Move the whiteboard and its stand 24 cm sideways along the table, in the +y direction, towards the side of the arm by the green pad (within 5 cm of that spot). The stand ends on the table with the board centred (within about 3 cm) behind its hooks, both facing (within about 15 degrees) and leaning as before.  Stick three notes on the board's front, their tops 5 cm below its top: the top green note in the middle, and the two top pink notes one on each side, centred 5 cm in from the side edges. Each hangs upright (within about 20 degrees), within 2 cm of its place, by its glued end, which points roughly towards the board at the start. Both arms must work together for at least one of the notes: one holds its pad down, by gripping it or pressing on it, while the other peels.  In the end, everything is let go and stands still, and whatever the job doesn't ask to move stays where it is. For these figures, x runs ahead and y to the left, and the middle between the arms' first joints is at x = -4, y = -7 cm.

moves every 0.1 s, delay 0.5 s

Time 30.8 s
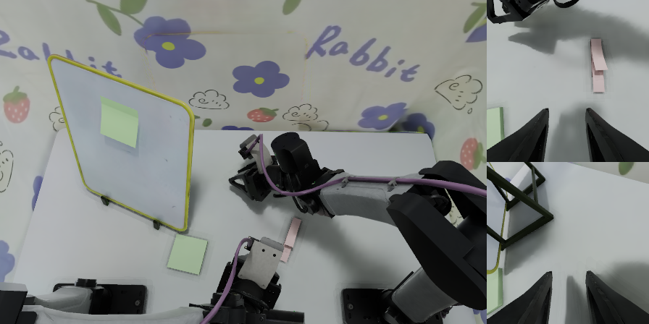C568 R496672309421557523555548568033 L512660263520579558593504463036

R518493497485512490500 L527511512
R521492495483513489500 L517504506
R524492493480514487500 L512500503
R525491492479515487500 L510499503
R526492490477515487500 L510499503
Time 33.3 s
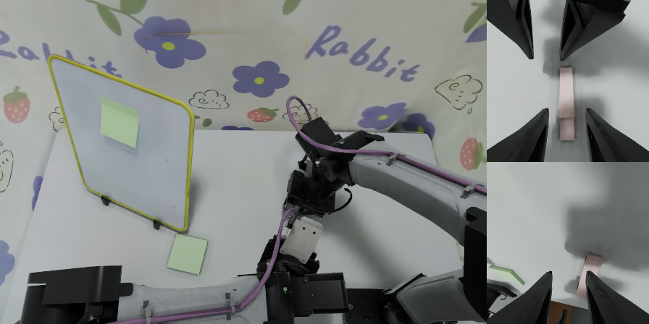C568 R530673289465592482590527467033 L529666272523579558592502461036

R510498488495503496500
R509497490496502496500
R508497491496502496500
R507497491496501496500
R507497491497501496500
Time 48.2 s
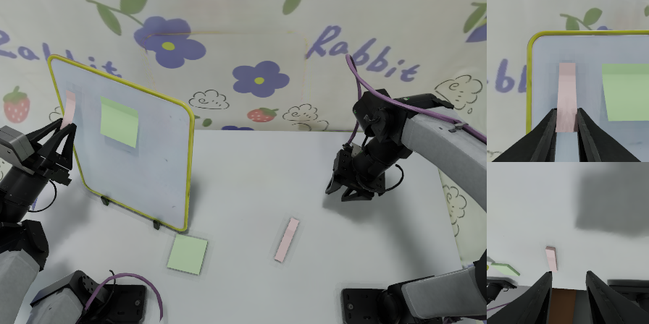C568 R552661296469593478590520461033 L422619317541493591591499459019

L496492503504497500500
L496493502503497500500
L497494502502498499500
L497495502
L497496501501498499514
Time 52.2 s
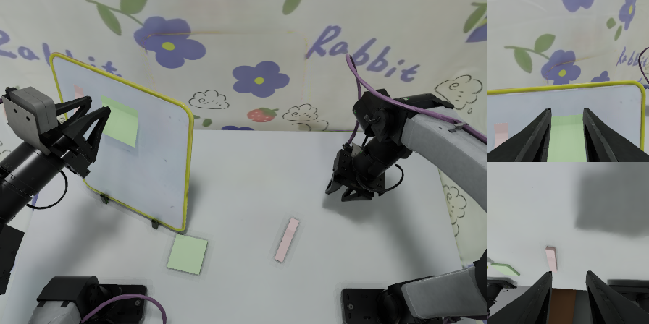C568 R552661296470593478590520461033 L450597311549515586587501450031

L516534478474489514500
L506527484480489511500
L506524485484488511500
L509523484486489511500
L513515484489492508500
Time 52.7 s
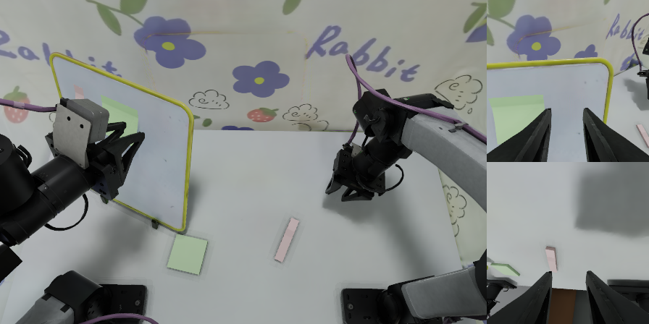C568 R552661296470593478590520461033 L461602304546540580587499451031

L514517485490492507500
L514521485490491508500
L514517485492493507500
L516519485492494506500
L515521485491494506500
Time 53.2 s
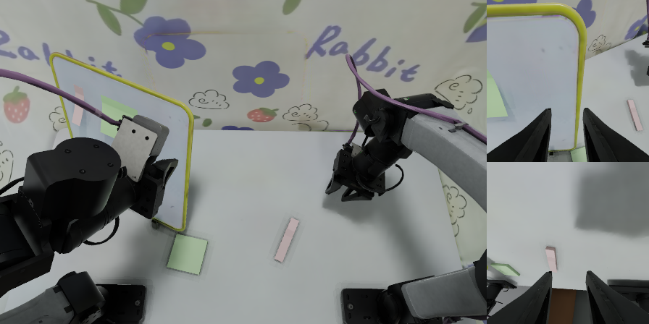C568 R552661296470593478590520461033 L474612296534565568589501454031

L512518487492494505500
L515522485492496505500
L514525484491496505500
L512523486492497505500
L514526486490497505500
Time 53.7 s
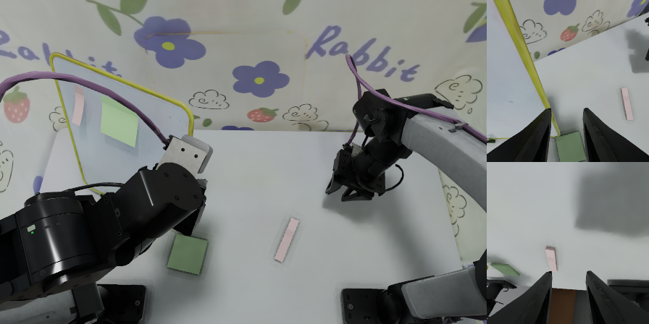C568 R552661296470593478590520461033 L484620291526575561590504457031

L515528484489497504500
L514525484489498504500
L516528482488499503500
L518529482487499503500
L517525484488499502500
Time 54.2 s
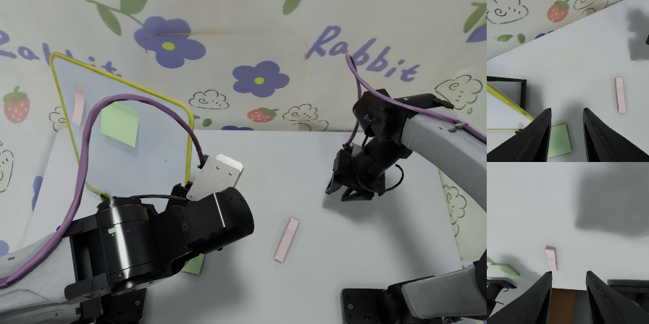C568 R552661296470593478590520461033 L492629286521581555591505458031

L520527483488499502500
L521528482488499502500
L520525484490499502500
L521527483490499502500
L522528482491499503500
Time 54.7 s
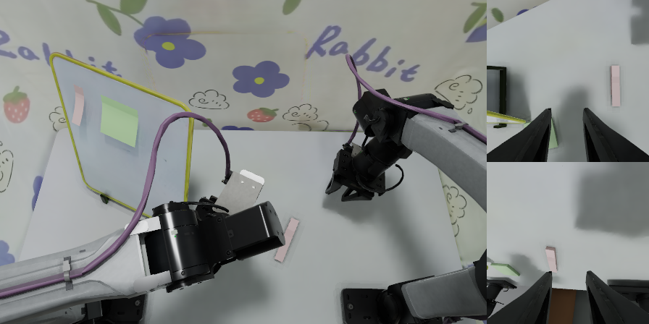C568 R552661296470593478590520461033 L500641280516589544591504458031

L519524484492499502500
L520526483492500503500
L518525484493499503500
L518524485494499503500
L510518488495499503500
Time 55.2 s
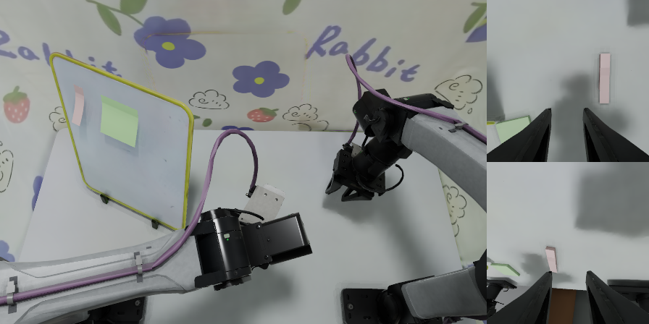C568 R552661296470593478590520461033 L509652276514593534591502458031

L506515490496499503500
L504513491496499503500
L505514490497499504500
L503515490496499504500
L501514492497499504500
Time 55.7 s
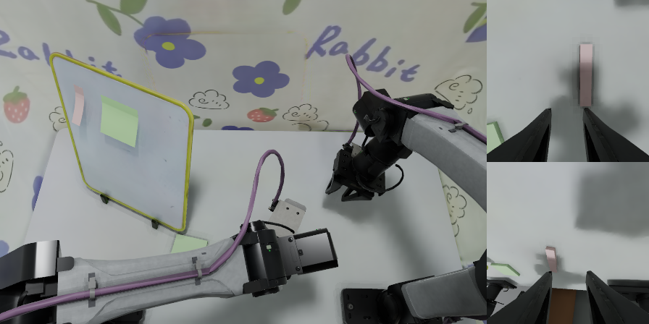C568 R552661296470593478590520461033 L519661271513595529590501457031

L499512493497499504500
L499511493497499504500
L499510493497499504500
L499511493497499505500
L497509494497499505500
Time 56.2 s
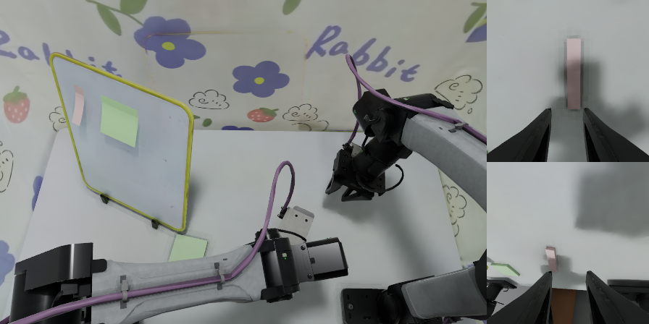C568 R552661296470593478590520461033 L522665268513595528590500457031

L495508495497500505500
L492506496497500505500
L492505496497500505500
L492505496498500505500
L491505496498499505500
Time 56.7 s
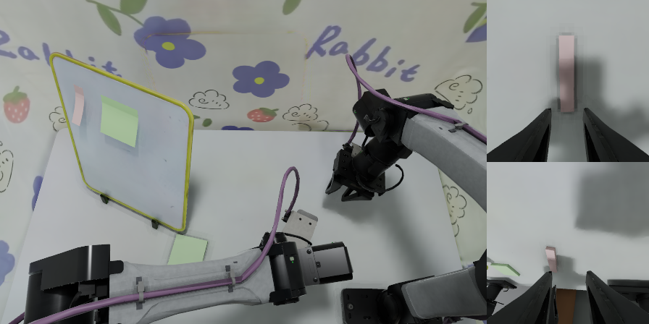C568 R552661296470593478590520461033 L525667267513595527590500457031

L492505497498499504500
L493504497498500503500
L495503498
L497502499
L497502500
L498501500
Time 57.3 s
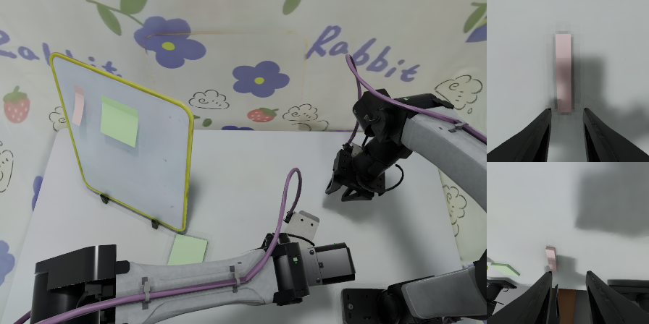C568 R552661296470593478590520461033 L525668267512596526590500457031

L498501500
L498501501
L498501501
L498501500
hold
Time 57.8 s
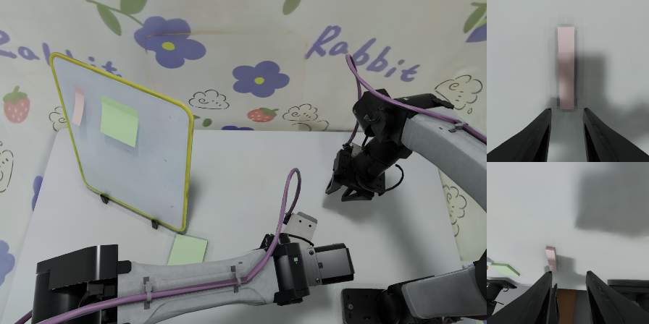C568 R552661296470593478590520461033 L524668266510596525590501457031

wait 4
L501506499
L501513498500499500500
L501518498
L503520498
L504521498
L504521499
L505514499
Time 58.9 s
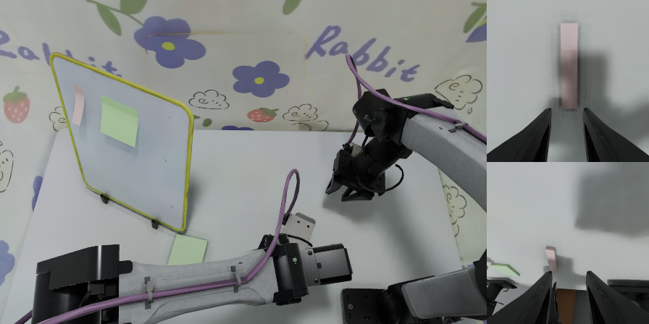C568 R552661296470593478590520461033 L523669266509596525590502457031

L504509499
L504504499501499498495
L504503499501499499495
L503502499501499499495
L503502500501499500495
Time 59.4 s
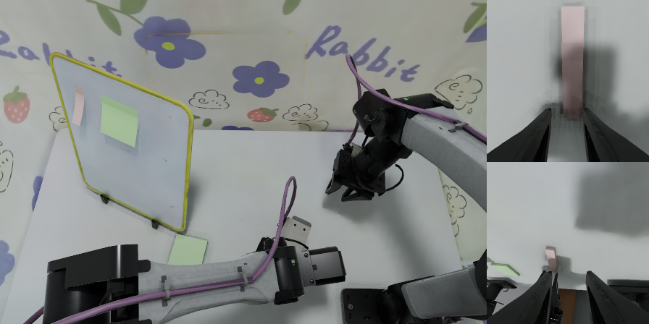C568 R552661296470593478590520461033 L522676266508597524590503457031

L502502501501499500495
L501501501501500500495
L502499501501500499495
L502498501501500499495
L501498501500500500495
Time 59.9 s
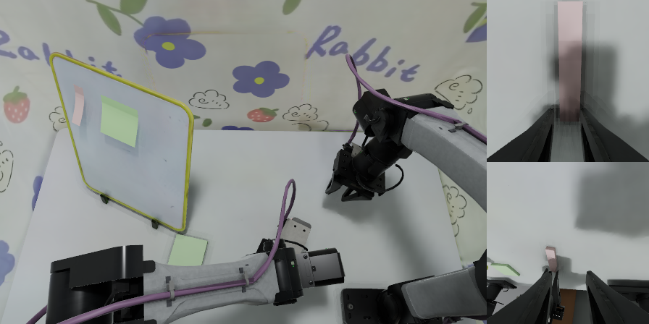C568 R552661296470593478590520461033 L523677265509597524591502458025

L501499501500500500495
L501491501500500500495
L501484501500500500509
L502477501
L500472501
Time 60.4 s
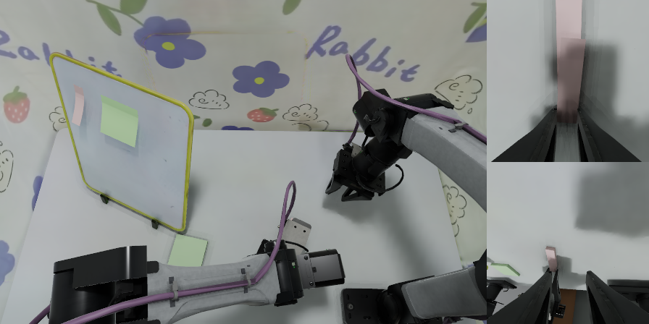C568 R552661296470593478590520461033 L523678265509596525591502458019

L488463506504502498500
L475455510507504495500
L465448514510505493500
L462448516512506492500
L462453519514506492500
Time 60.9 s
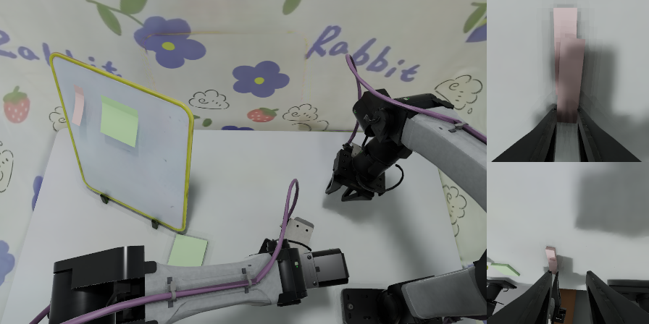C568 R552661296470593478590520461033 L524675265509596525591503458019

L460459521515506493500
L462460521515506492500
L464459521516506490500
L466457521516506489500
L466457520516506489500
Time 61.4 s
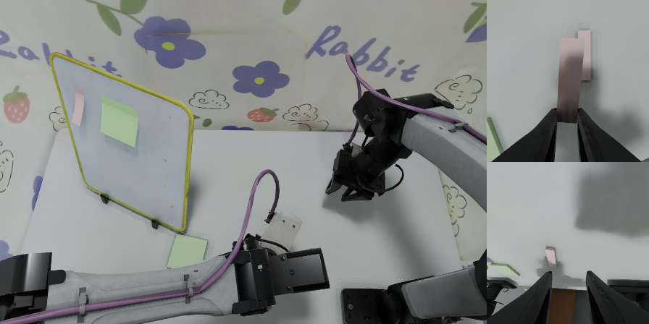C568 R552661296470593478590520461033 L513658268518592534589500454019

L467458520516506489500
L466459520517507490500
L465461520517507491500
L465461520518506491500
L465464522519504491500
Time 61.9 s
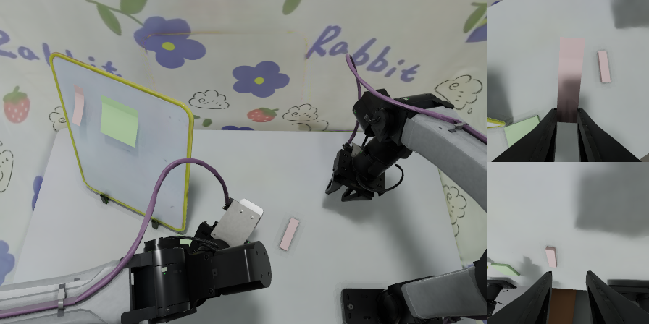C568 R552661296470593478590520461033 L497643274531582548586497449019

L466467524520502492500
L469473527521499492500
L474477527520497492500
L486483519516499493500
L491485517514499493500
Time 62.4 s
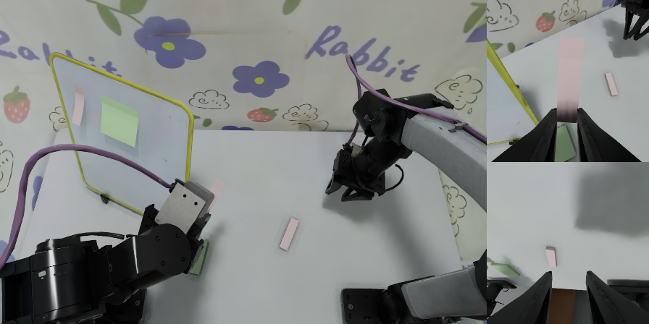C568 R552661296470593478590520461033 L481627281544565562583496445019

L494485516514498493500
L492485517513497492500
L494485514512498492500
L497486514511499493500
L502488511509500494500
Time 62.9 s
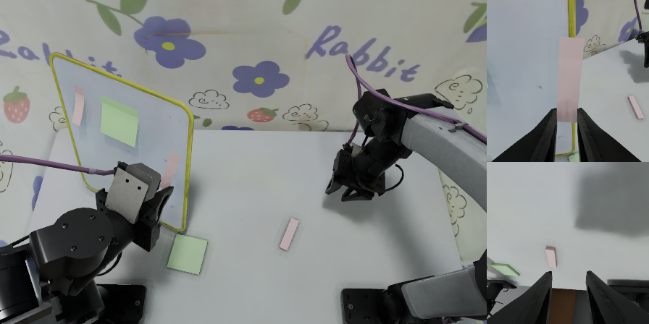C568 R552661296470593478590520461033 L468622290542548577588501452019

L505490511508501494500
L505490510507502495500
L504492511506501495500
L505493510506502495500
L506493508506502495500
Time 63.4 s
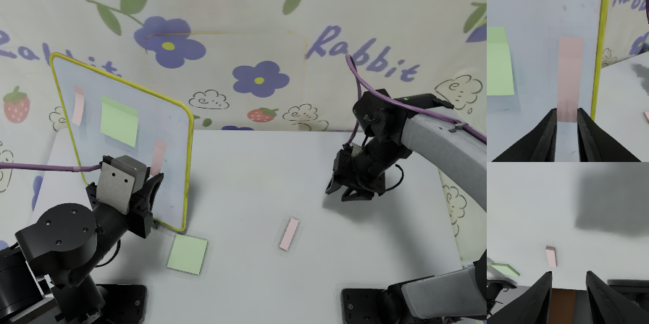C568 R552661296470593478590520461033 L463621295537539584591502458019

L505492505505503496500
L505490503505503496500
L505490502505503496500
L505491501504503497500
L504492501504503497500
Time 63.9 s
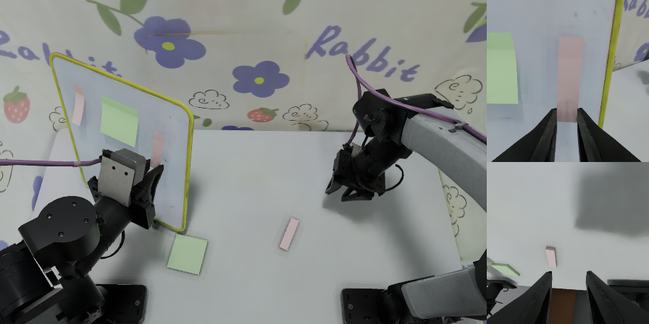C568 R552661296470593478590520461033 L463622299536536586592502461019

L504492501504503497500
L503493501503502497500
L502494500503502498500
L501496499
hold
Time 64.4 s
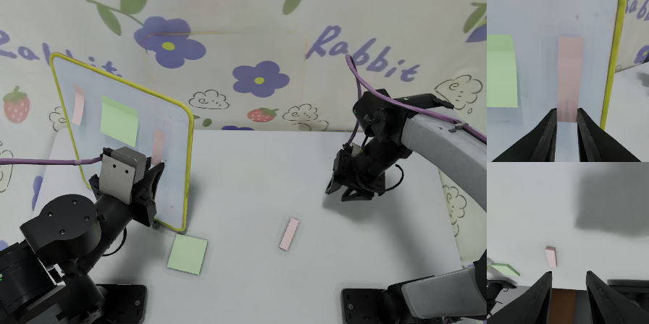C568 R552661296470593478590520461033 L463621299536534587592501461019

hold
hold
hold
L502505504497497499500
L504509508495495498500
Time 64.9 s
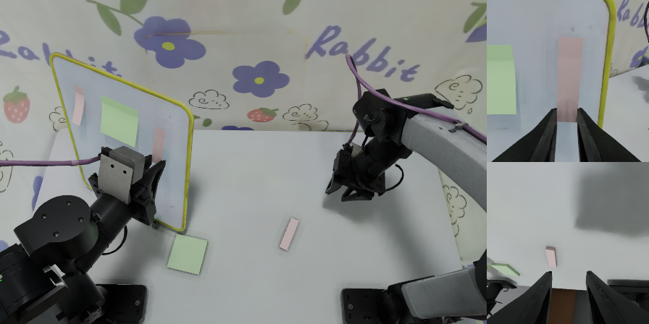C568 R552661296470593478590520461033 L464620299539530587591501459019

L506511511494495498500
L505509512495495497500
L504503511498496496500
L503499512500497496500
L503497509501497496500
L502497506501498497500
L501497503
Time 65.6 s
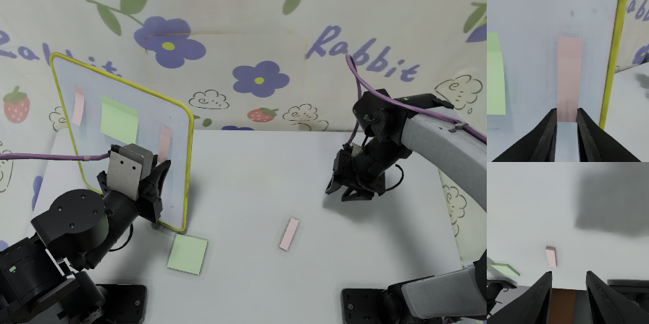C568 R552661296470593478590520461033 L466624302537536586592499460019

L500498502
L500499501
hold
L500499501499499499514
L500499501499499499512
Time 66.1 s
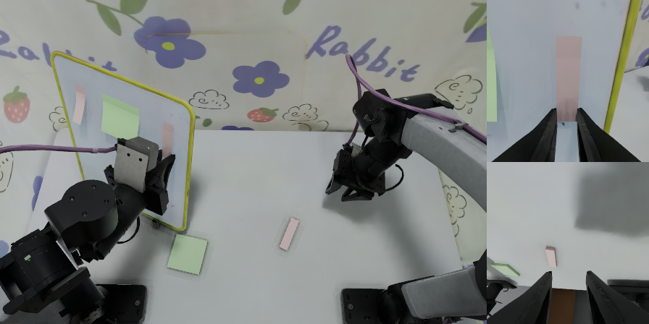C568 R552661296470593478590520461033 L467624304536535586593498462019

L496496493499499500507
L492492485
L492484487
L493477493500499502500
L496470504500497502500
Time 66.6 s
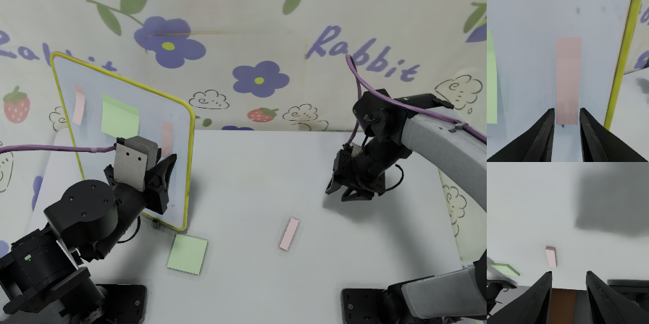C568 R552661296470593478590520461033 L467624305536534587593496463031

L498471511499497503500
L498476515499497504500
L494478518499496505500
L496485515499497505500
L499488513499499504500
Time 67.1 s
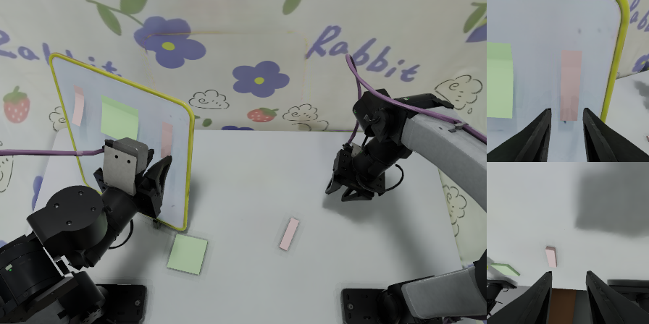C568 R552661296470593478590520461033 L466617303535532588593495464031

L502496511500501503500
L503500510500502503500
L503498506501503502500
L502498503
L501498500
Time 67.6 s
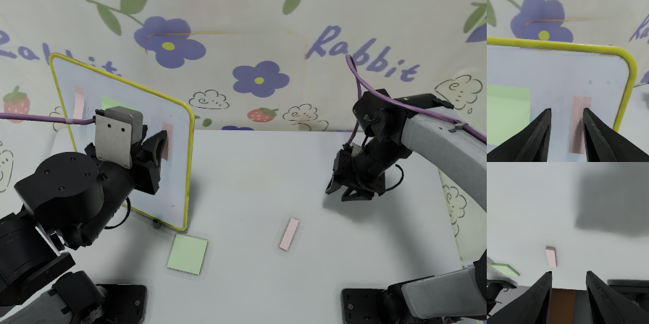C568 R552661296470593478590520461033 L465610310528534590596497471031

L501498499
L497494491
L494490485
L492488480
L493489484
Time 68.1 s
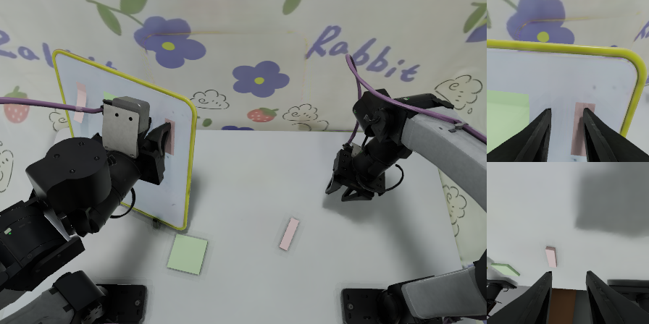C568 R552661296470593478590520461033 L466611313528535589596498471031

L495491486
L494494488
L494494487
L494492488
L495492489
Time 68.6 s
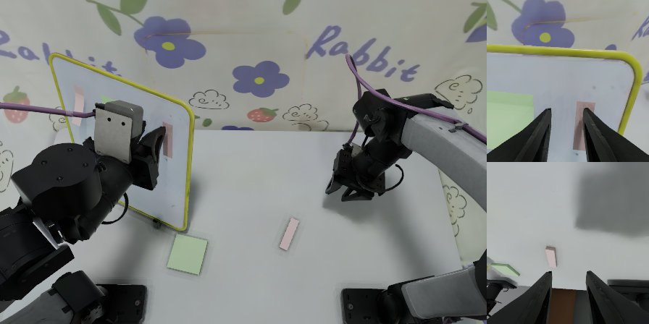C568 R552661296470593478590520461033 L464608309529534589595499469031

L495493489
L494493489
L495493491
L496494494
L497495496
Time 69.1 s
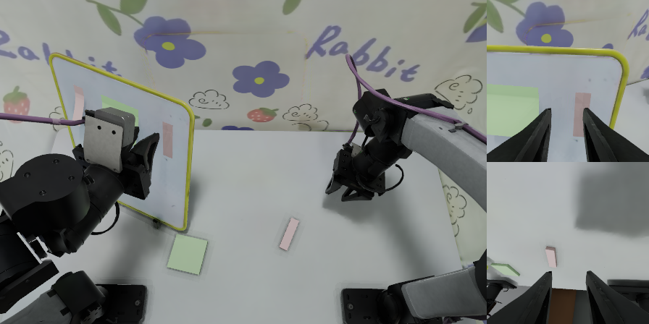C568 R552661296470593478590520461033 L463607306529535589595501469031

L498496496
L499496496
L499495497
L498495498
L498497499
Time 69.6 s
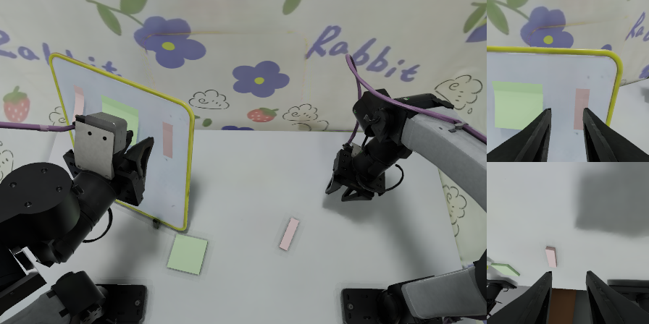C568 R552661296470593478590520461033 L461605304529535589595501469031

hold
hold
hold
hold
hold
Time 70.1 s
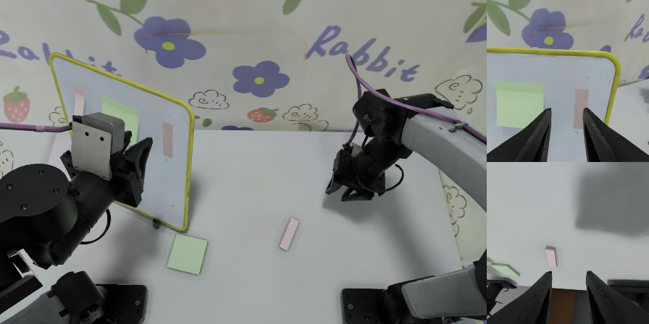C568 R552661296470593478590520461033 L461604303529534589595500469031

hold
hold
hold
hold
hold
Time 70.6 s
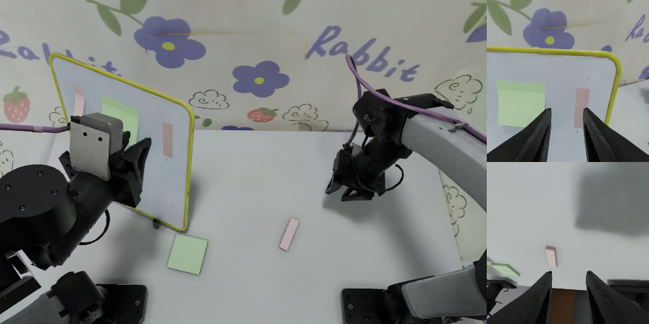C568 R552661296470593478590520461033 L461604303529535589595500470031

hold
hold
hold
hold
hold
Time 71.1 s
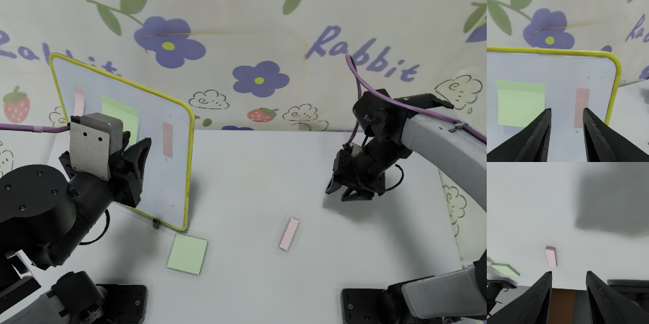C568 R552661296470593478590520461033 L461604303529535589595500470031

done
